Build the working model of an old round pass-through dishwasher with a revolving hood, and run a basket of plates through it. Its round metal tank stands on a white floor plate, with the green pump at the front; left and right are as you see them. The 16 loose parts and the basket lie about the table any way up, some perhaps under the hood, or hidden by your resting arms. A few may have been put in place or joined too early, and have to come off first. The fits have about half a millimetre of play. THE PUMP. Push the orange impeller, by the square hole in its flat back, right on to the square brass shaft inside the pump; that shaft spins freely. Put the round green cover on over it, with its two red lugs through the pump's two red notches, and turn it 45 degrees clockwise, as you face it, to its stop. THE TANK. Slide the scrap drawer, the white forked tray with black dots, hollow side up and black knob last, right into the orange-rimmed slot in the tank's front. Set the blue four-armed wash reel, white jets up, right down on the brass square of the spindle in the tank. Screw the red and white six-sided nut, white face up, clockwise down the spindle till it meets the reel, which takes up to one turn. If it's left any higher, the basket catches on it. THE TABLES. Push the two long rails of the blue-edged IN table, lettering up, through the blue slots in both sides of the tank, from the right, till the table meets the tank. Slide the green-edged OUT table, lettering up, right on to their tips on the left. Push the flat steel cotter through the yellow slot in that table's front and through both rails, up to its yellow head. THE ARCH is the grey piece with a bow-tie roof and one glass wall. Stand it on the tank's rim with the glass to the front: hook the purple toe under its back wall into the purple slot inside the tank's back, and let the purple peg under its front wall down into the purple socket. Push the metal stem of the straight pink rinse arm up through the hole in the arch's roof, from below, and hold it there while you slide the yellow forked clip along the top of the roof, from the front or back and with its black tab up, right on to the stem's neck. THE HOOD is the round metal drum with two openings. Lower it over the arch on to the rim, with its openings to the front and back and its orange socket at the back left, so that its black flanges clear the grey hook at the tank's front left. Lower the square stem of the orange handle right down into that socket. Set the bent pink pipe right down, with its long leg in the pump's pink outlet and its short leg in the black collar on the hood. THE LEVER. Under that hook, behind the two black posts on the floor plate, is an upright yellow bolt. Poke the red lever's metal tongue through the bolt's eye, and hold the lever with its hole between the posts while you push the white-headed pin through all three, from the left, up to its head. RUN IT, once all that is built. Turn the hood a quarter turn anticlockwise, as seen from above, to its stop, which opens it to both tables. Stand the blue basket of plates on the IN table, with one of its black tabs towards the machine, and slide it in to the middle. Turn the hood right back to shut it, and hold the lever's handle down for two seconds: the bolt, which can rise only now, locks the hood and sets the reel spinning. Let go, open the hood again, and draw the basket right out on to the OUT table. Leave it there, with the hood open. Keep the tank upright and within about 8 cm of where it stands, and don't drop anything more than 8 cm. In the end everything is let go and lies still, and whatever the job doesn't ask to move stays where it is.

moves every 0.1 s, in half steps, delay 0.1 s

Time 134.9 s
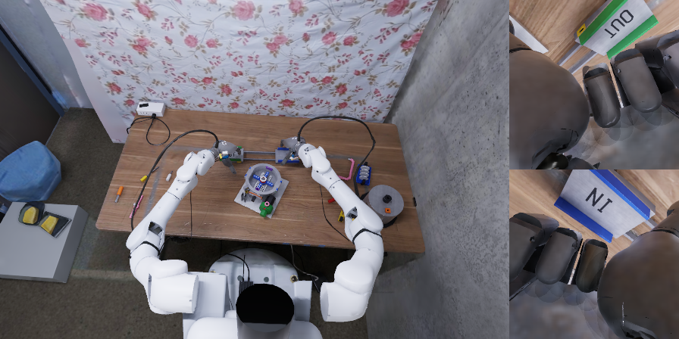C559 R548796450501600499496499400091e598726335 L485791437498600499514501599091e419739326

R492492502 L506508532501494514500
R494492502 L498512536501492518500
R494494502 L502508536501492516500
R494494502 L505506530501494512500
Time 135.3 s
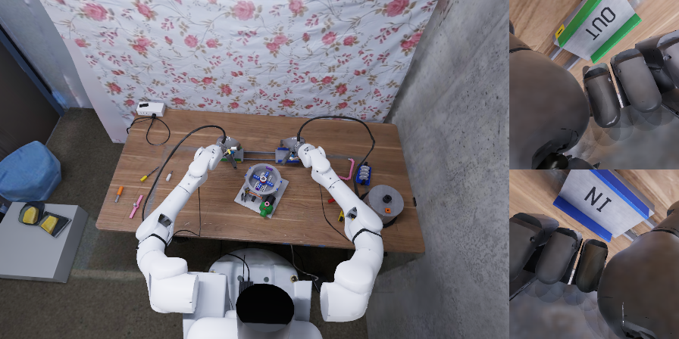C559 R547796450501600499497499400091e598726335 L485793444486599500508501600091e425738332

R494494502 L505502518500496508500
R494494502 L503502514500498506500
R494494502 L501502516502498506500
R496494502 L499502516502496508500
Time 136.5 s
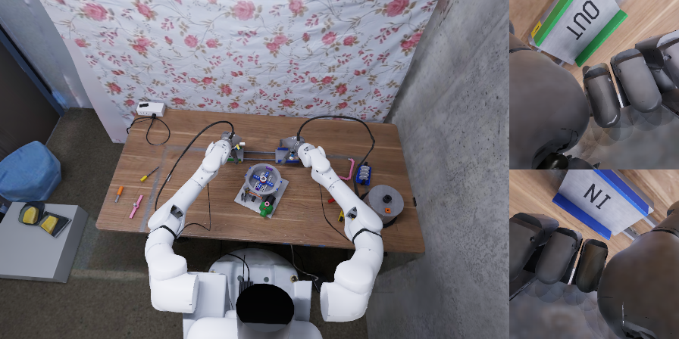C559 R547795451500600500497500400091e597726335 L485796451474597499501501600091e434735339

L502496502
L502496502
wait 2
R503520516 L493516516
R505536528 L487532529
R511536521 L485532525
R515532515 L487526519
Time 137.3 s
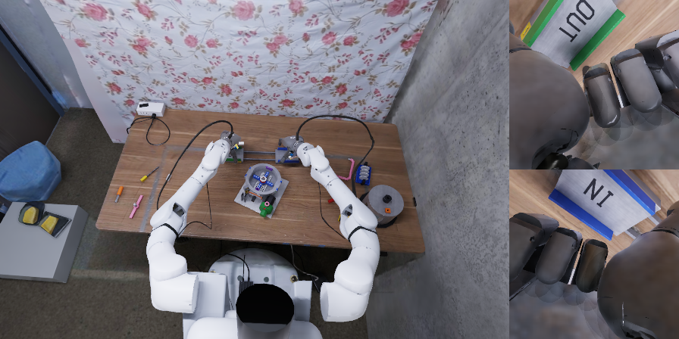C559 R546799454500600500498500400091e593726337 L483799455474597500502501600091e436734341

R511528514 L491522516
R506528510 L491522512
R508524508 L492518508
R506516506 L496512506
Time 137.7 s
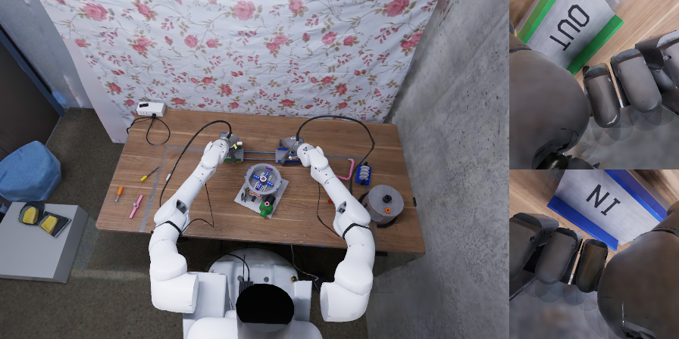C559 R547804457500600500497500400091e588725340 L481804458474597499502501600091e439732343

R506514502 L498512502
R502516500 L498512500
R502518498 L496516500
R502518498 L496518500
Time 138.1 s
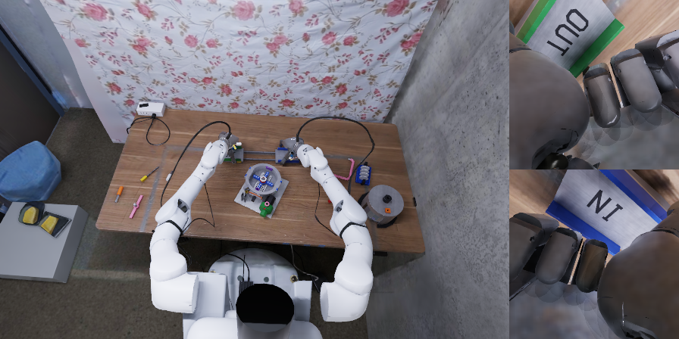C559 R548807457500600500497500400091e586725340 L481806459474597499501501600091e440732343

R504514498 L498512498
R502508498 L500504500
R502504500
R500504498498500498460 L500502500502500500460
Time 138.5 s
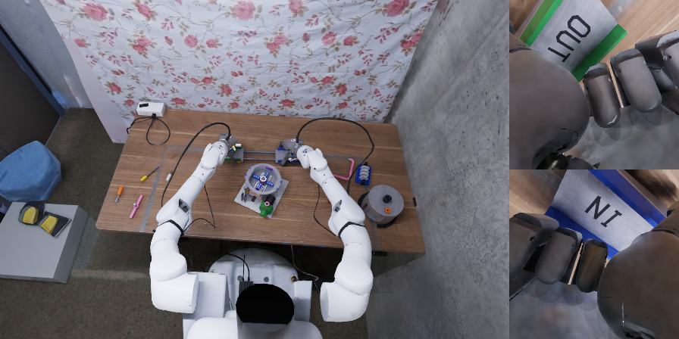C559 R548808457500600500497500400091e584725341 L480808459474597499501501600091e441732343

R502502498498500498460 L500500500502500500460
R502502498500500498460 L498502498500500500460
R502504498500500500460 L498502498500500500460
R502504498500500500460 L498502498500500500460
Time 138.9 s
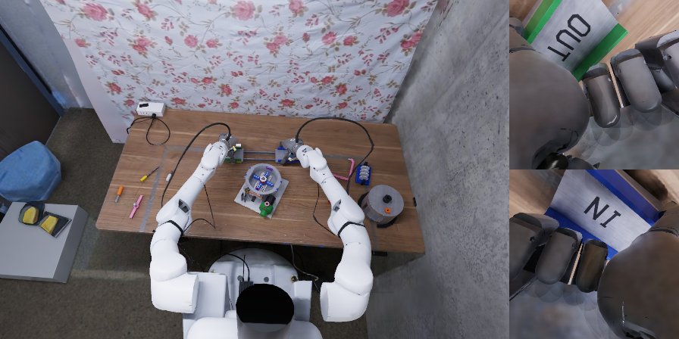C559 R548808458500600500497500400077e584725341 L480808459474597500502500600078e441732343

R502504498
R502504498
R502504498
R502504498
R502504498
R502504498
R502504498
R502502498
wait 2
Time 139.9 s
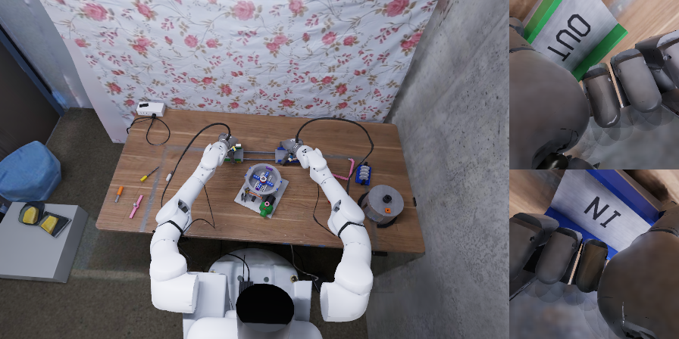C559 R548808457500600500497500400077e584725341 L480808459474597500502500600078e440732343

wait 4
L492500500
L484500501
L476500501
L470500501
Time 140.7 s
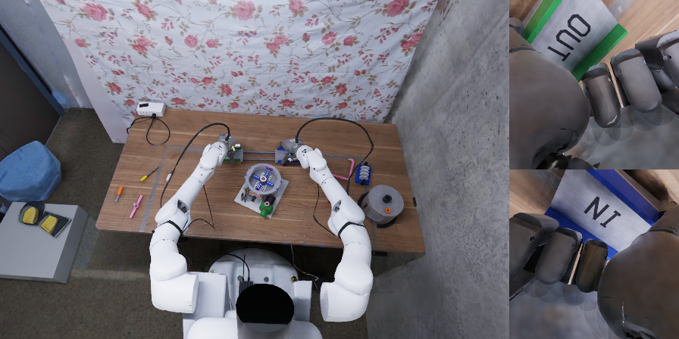C559 R547808457500600500497500400077e584725341 L480808458475597500502501600078e440732343

R506502500 L466500504
R508502502 L462500504
R512502501 L458500504
R516502503 L456498506
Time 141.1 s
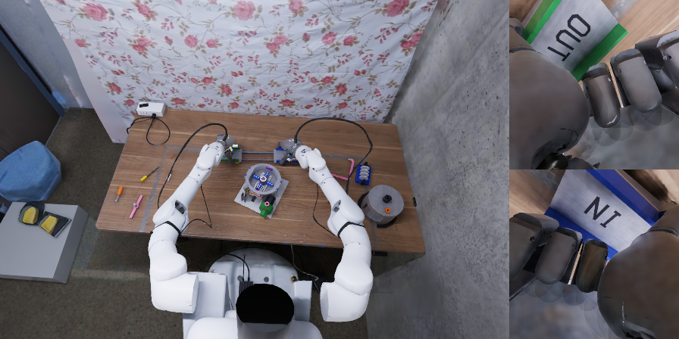C559 R545808457499600500498500400077e584726341 L478808458476597500503501600078e438733342

R520502503 L458498506
R522502503 L456498506
R526502505 L454498506
R528504505 L452498506
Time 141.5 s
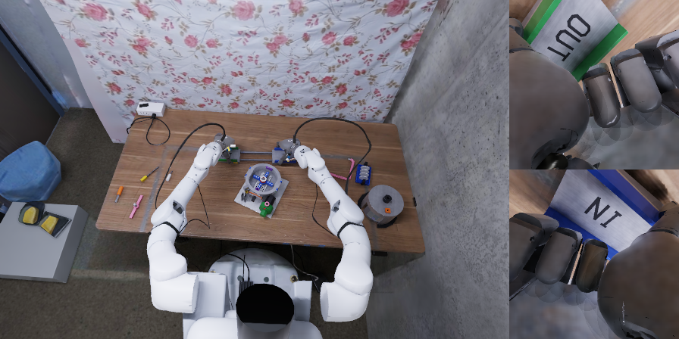C559 R544808457499600500499500400077e584726341 L476808458476597500504501600078e436732342

R530504505500504496490 L448498508500496504490
R534504504500504496490 L452498508500496504490
R536504506500506496490 L456500508500494506490
R536504506500506494490 L458498508500494506490
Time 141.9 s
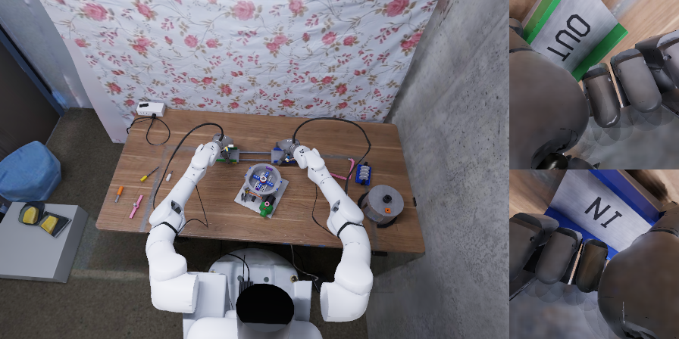C559 R543808456498600500500500400077e583726341 L475808458477597501505501600078e435732342

R536504506500506494490 L458498508500494506490
R538504506500506496490 L458498508500494506490
R538504506500506496490 L458500508500494506490
R538504506500506494490 L458500510500494506490
R538504506500506494490 L458500510500494506490
R538504506500506496490 L458498508500494506490
R538504506500506496490 L458498508500494506490
R538504506500506494490 L458498508500494506490
R538506506500506494490 L458500508500494506490
R538504506500506496490 L458500508500494506490
R538504506500506496490 L500500500500500500490
R538504506500506494490
R538504506500506494490 L494500502
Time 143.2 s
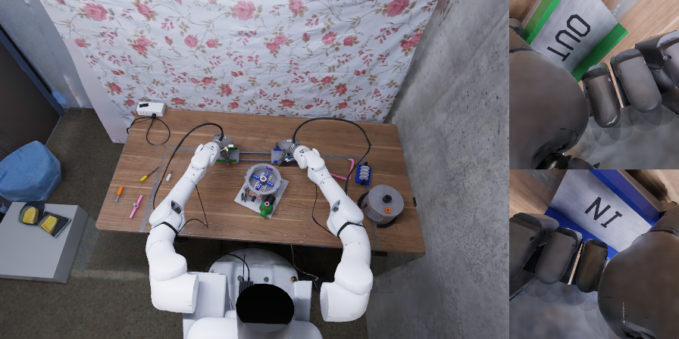C559 R543808456498600499500499400077e583726341 L475808457477597500505501600078e435732342

R534502508500506496490 L492498502
R534502508500506496490 L492496504
R534502508500506496490 L490496504
R532500508502506496490 L490496504
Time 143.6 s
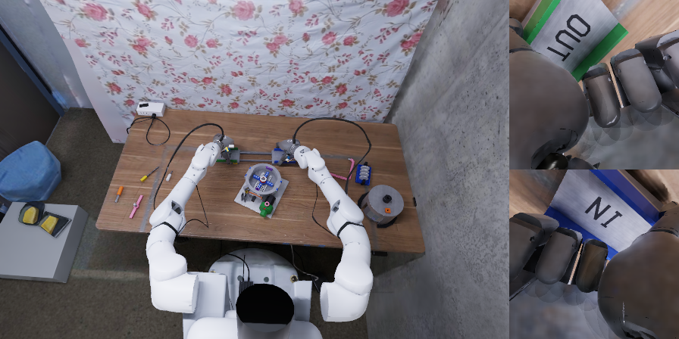C559 R544808456499600499500499400077e583726341 L475808457478598500505501600078e436733341

R530500509502506496490 L488496505
R530500509500506496490 L488496505
R530500509500506498490 L488498503
R530500509500506498490 L488496505
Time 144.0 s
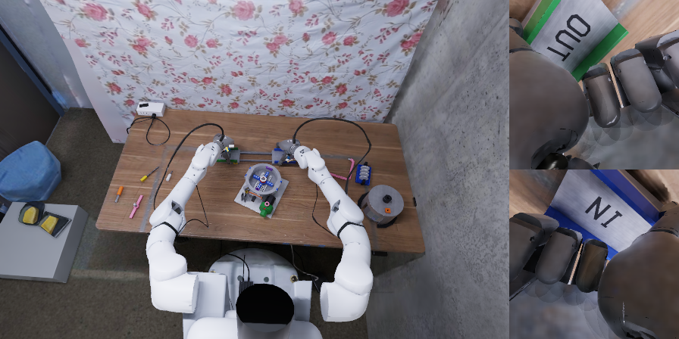C559 R544809456499600499500499400077e583726341 L476808457478598500505501600078e436733341

R530500509500506496490 L488498505
R530500509500506496490 L488498505
R530500509502506496490 L488498505
R530500509502506498490 L486496503
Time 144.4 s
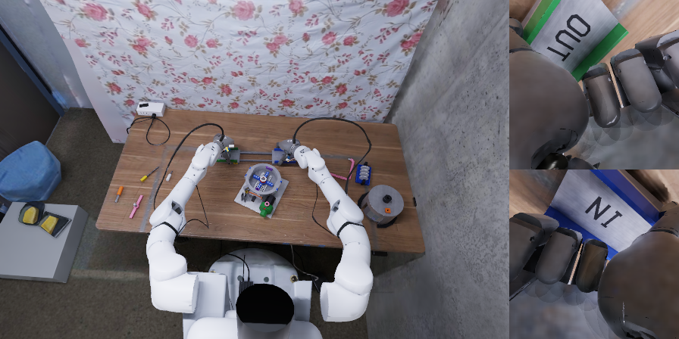C559 R544809456499600499500499400077e583726341 L476808457478598500505501600078e436733341

R530500509500506498490 L486496503500496502490
R530500509500506498490 L484498501
R530500509500506496490 L482498501500494502490
R528500509500506496490 L480498503500494502490
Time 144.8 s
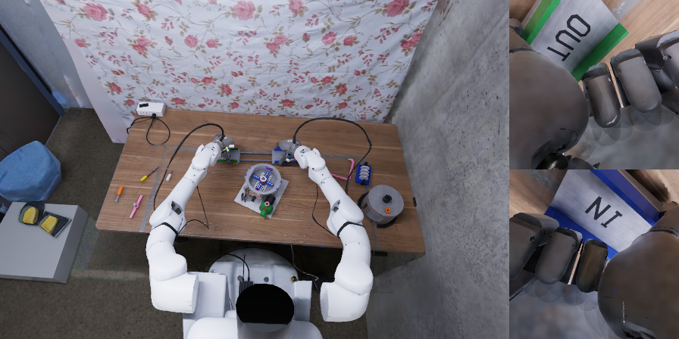C559 R544809456499600499500499400077e583726341 L476808457478598500504501600078e435733341

R528500509502506498490 L478498503500494502490
R530500509502506498490 L476498503500494502490
R530500507500506498490 L474498503500494502490
R530500507500508498490 L472500503500494502490
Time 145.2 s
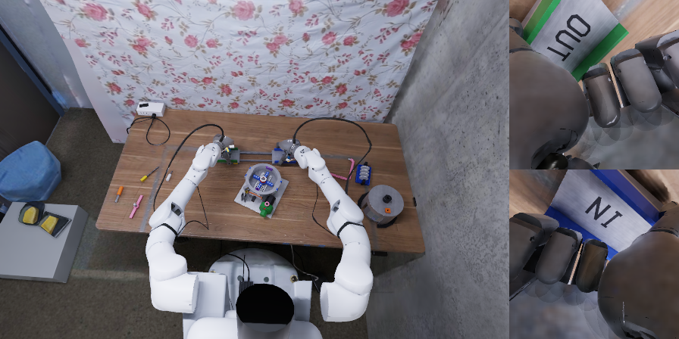C559 R544808456499600499500499400077e583726341 L476808457478598500503501600078e435734340

R530500509500508496490 L470500503500492502490
R530500509500506498490 L472498505500494502490
R532500508500506498490 L474498505
R532500508502508496490 L474498507
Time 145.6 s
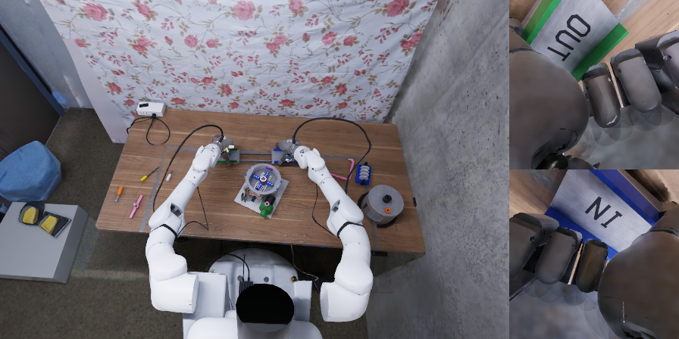C559 R544809456499600499500499400077e583726341 L475808456479598500502501600078e435734340

R532500508502508496490 L474498507500496504490
R533500510500506498490 L476498507
R518500507 L492498502
R512500505
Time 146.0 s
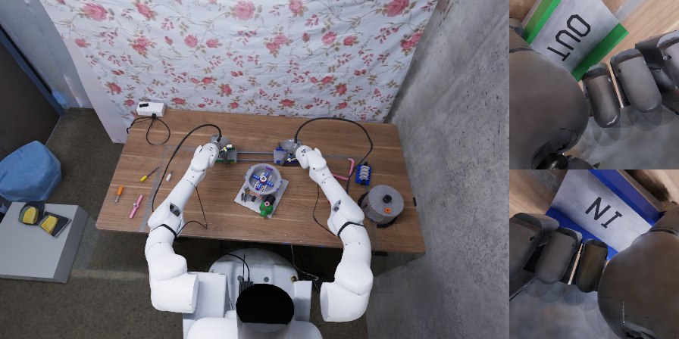C559 R546808457500600499499499400077e584725341 L472808457477597500500500600078e434734340

R510500504
R510500504
R510500504
R508500504
R508500504
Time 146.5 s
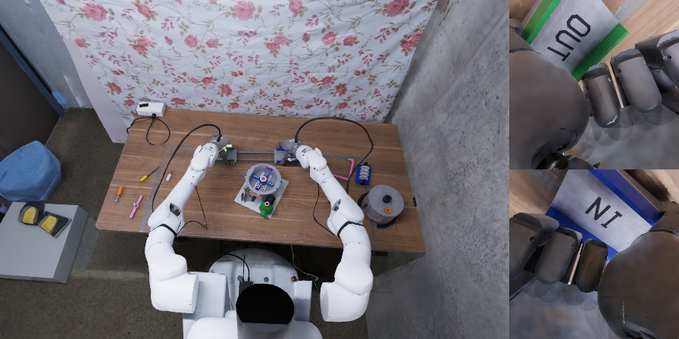C559 R547809457500600499498499400077e584725341 L471808457477597499500501600078e434734340

R508500504
R508500504
R508500504
R508500504
R506500502
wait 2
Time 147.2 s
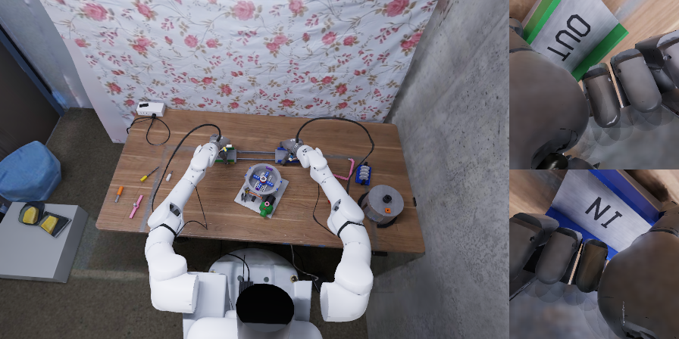C559 R548808457500600499497499400077e584725341 L471808457477597499500501600078e434734340

hold
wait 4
R500476498 L492482500
R504454498 L482464501
R506420496 L473440489
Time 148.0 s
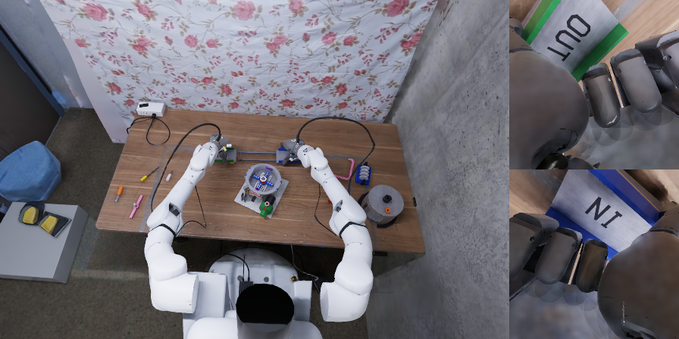C559 R550807456501600498497498400077e587725340 L470806457476597499500501600078e432733339

R503400488502502504490 L471428473
R505404480502502506490 L476446455502502498490
R503418472500500508490 L479470441
R508430468498500506490 L479486429500504500490
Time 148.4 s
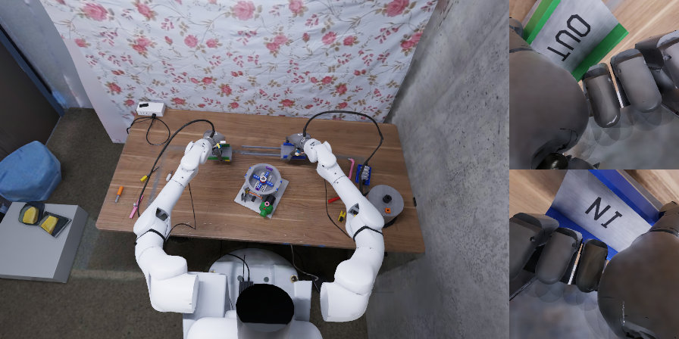C559 R554791452500600497494497400077e599723336 L466794451477597500501501600078e422734334

R505452482 L486492453
R503450482502502504490 L484490455500504498490
R508444468 L481486443
R516434465500502504490 L475484433500504500490
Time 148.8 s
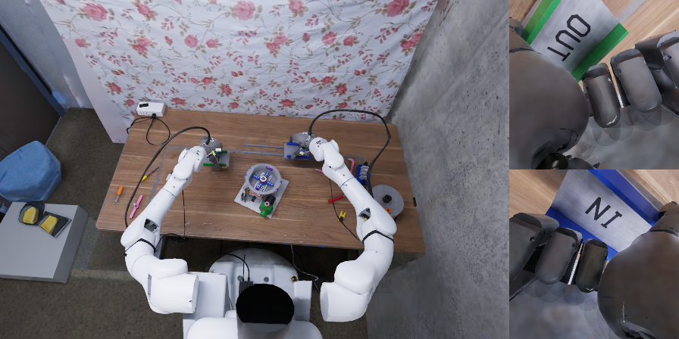C559 R557782446498600495493495400077e607722331 L463791440478598500504501600078e414736325

R505450480 L486490455
R507458474500500500490 L484490455
R514460453 L481486441500502498490
R522452449502502498490 L477484431500504500490e449476444
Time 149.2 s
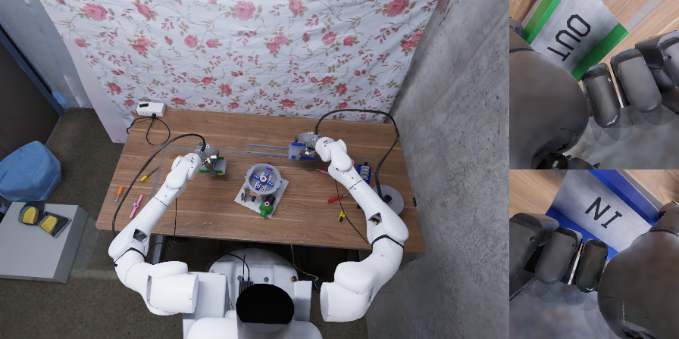C559 R561773439498600494491493401077e614719326 L460789429478598500506501600078e406735316

R508466468 L482490455e464480464
R504474464502498498490 L486492465
R514474447500500494490 L490490460500502498490
R523470441502500492490 L486488457
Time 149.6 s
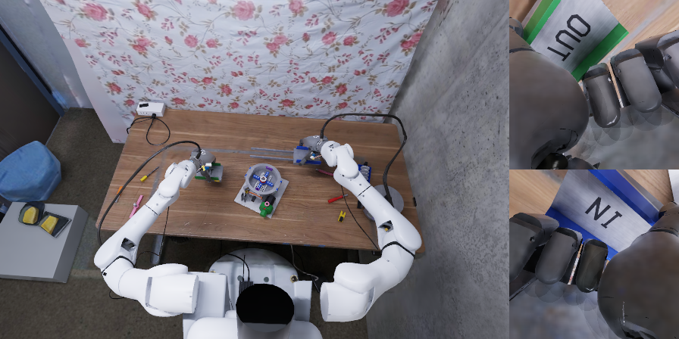C559 R565768430500600493490493401077e621717319 L457786419479598501508501600078e399732309

R508476462 L487492473
R510478459502500496490 L494498490
R516474447500500494490
R521470439502500494490
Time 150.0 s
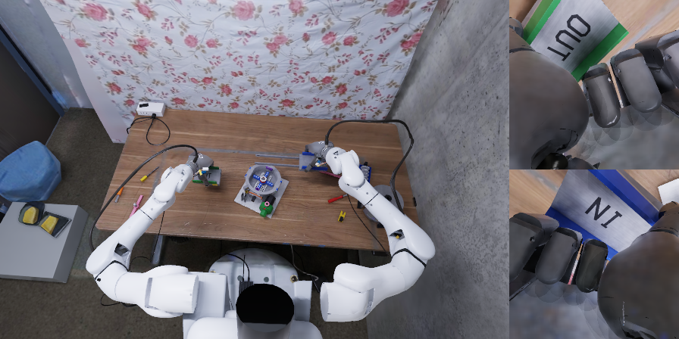C559 R570764420505600493489494401077e627713312 L455785415479598501509501600078e396730305

R510478461
R510480461502498496490
R516476447502500494490
R523470441502500492490e522472451
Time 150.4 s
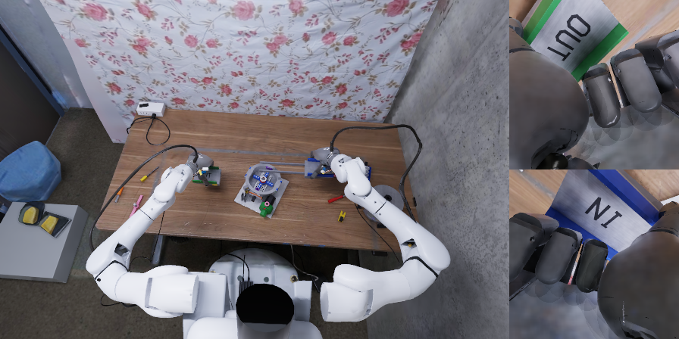C559 R574761409509599493488494401077e632708304 L455785415479598501508501600078e396730305

R508478462e510490467
R510478461502500496490
R520476447502500494490
R523470441502500492490
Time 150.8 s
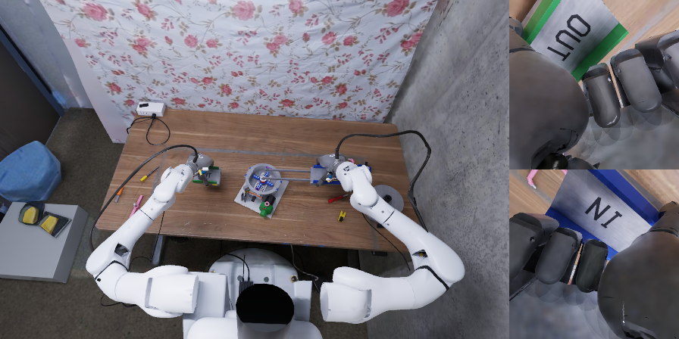C559 R579757399513599492487494401077e635703295 L455785415479598501508501600078e396730305

R512478463502498494490e504488462
R512498463504502498490
R524512451504508500490
R533518438504510500490
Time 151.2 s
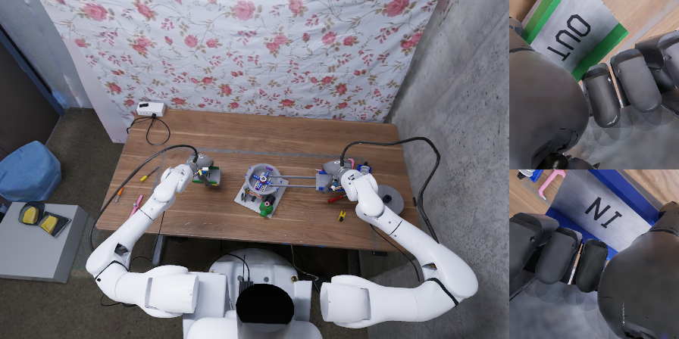C559 R582756390517598493486495401077e636700285 L455785415479598501508501600078e396730305

R533536446504514504490e486608417
R530558461502518510490e480600427
R519566473505516512490
R509542484502510508490
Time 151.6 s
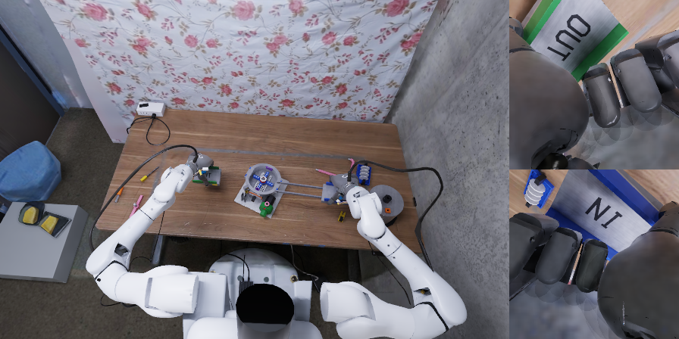C559 R589763382515599494477497403077e634715272 L455785415479598501508501600078e396730305

R511544483502510508490
R520552489506512508490
R521570479502516510490
R513546485502512508490
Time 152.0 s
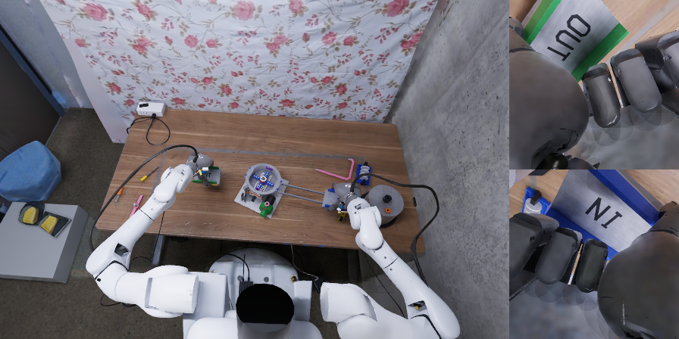C559 R592775379508600497467499405077e631723263 L455785415479598501508501600078e396730304

R511542485502510508490
R516544491504510508490
R515550487502512508490
R512538489502510506490
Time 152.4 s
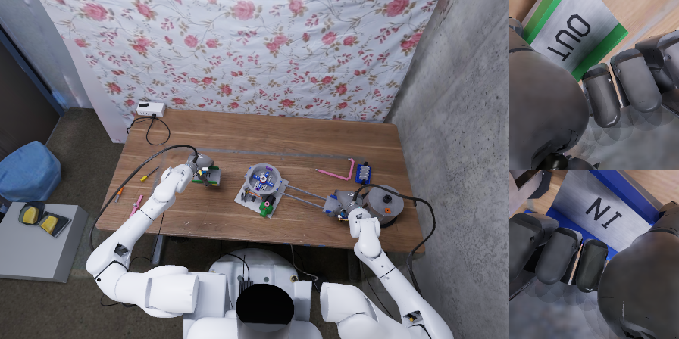C559 R595784376502600498460499408077e627727256 L455785415479598501508501600078e396730304

R508528492502506504490
R496516500
R488508507
R485500513502502502490
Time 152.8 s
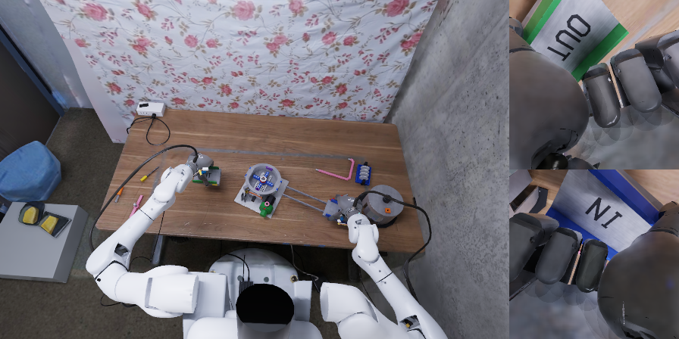C559 R596790374500600498457499410077e625730253 L455785415479598501508501600078e396730304

R485496515
R483496513
R485496513
R486496511
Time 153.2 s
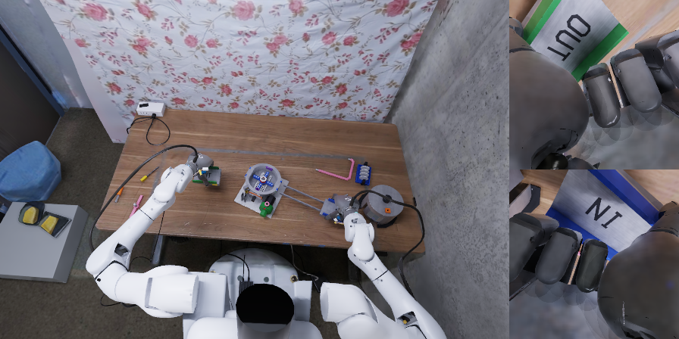C559 R594791376500600499456499410077e625731256 L455785415479598501508501600078e396730304

R492496508
R496494506
R500492506
R500492506
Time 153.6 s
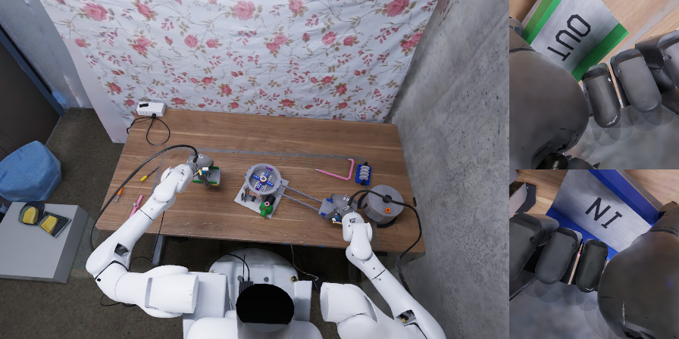C559 R592791376499600498456498410077e625732257 L455785415479598501508501600078e396730304

R500492506
R498494506
R498494506
R498494506
R500494504
R500496504
R500496504
R500496504
R500496504
R500496504
R500496504
R500496504
R500498502
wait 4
R498500502500502502490
R496500502
hold
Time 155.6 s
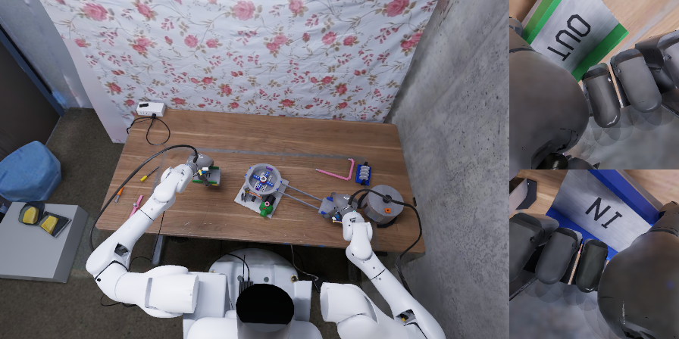C559 R592790377499600500456499410077e625732257 L455785415479598501508501600078e396730304

hold
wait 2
R494498504498502500490
R490498506
R488496509
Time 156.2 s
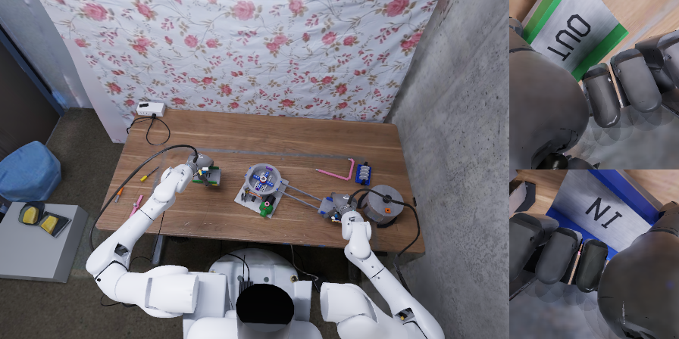C559 R591790378499600499454498411077e625732259 L455785415479598501508501600078e396730304

R490500504
R492500504
R492498504
R494498504
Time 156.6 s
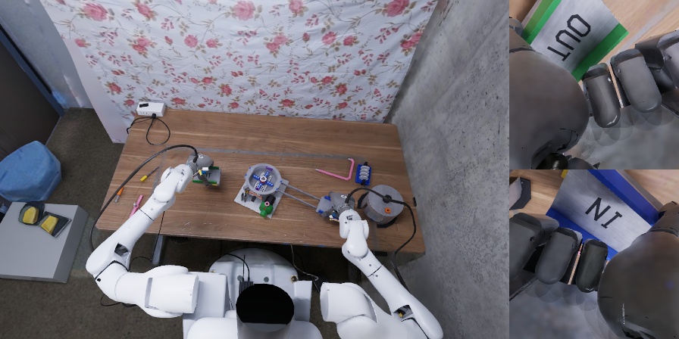C559 R589790379499600498454498411077e625733261 L455785415479598501508501600078e396730304

hold
hold
hold
hold
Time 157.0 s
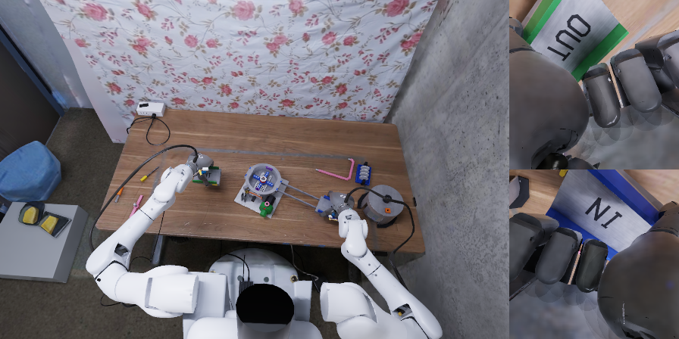C559 R589790379499600498454498411077e625734262 L455785415479598501508501600078e396730304

R480500509
R461502518
R449502524
R449500524
R447500525
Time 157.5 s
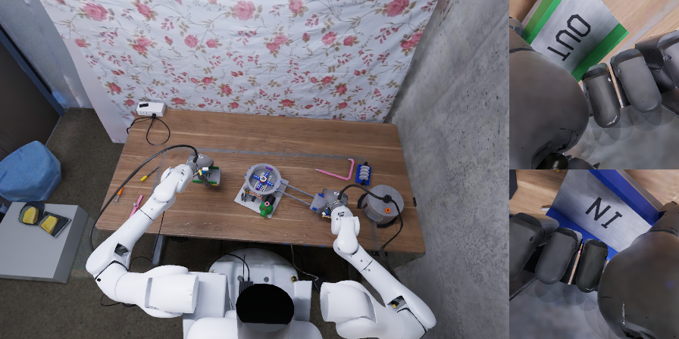C559 R583790382499600499454499411077e624736268 L455785415479598501508501600078e396730304

R447502525
R447502525
R449502524
R469502516
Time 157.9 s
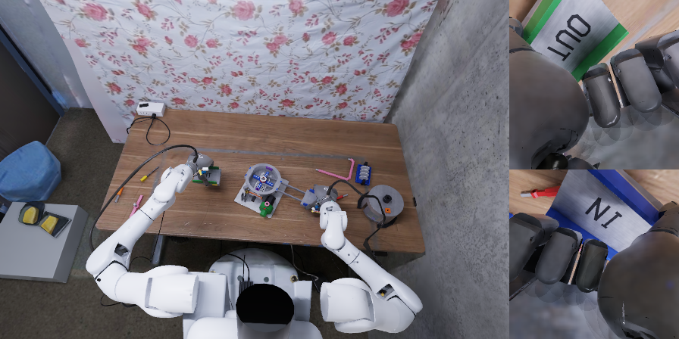C559 R572790387499600499454499411077e620742279 L455785415479598501508501600078e396730304

R473504513
R469504514
R469502514
R480502507
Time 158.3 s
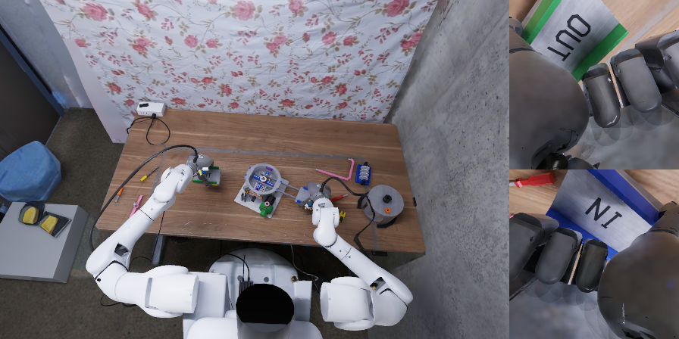C559 R567790390499600499454499411077e616745284 L455785415479598501508501600078e396730304

R484502507
R482502507
R482502507
R484504507
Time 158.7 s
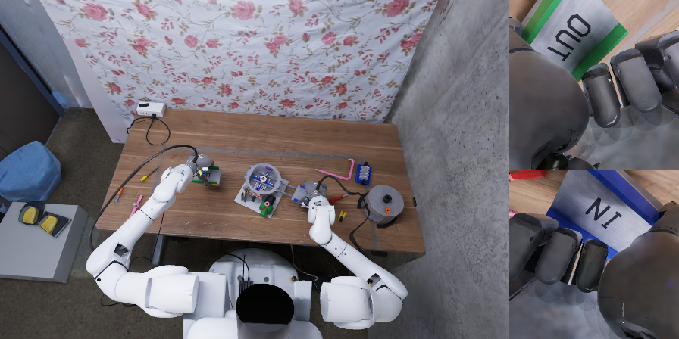C559 R564790392499600499454499411077e614746287 L455785415479598501508501600078e396730304

R484504507
R486502505
R488502505
R492502502
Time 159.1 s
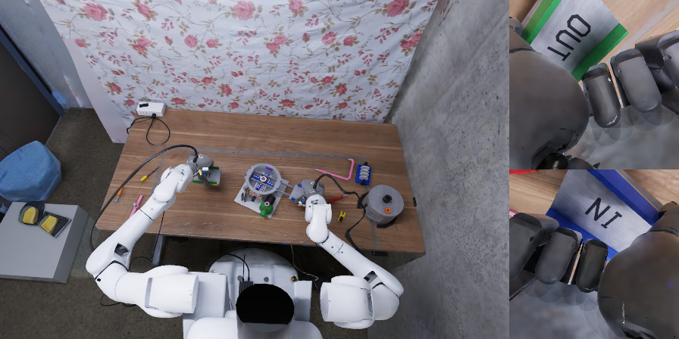C559 R561790393499600499454499411077e612747290 L455785415479598501508501600078e396730304

R496502500e504494506
Re506494504
hold
hold
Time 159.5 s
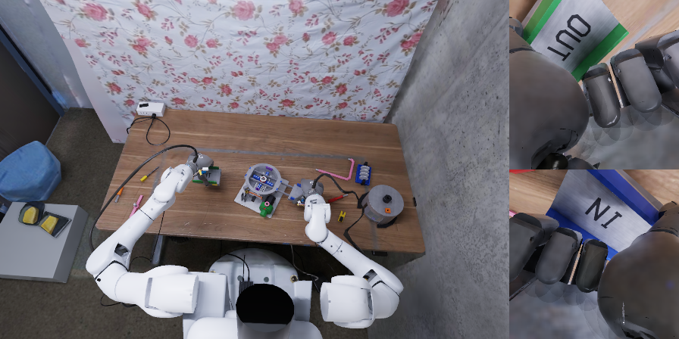C559 R560790394499600499454498411077e612747291 L455785415479598501508501600078e396730304

hold
R494502500
R490502504
R490502504
R492502502
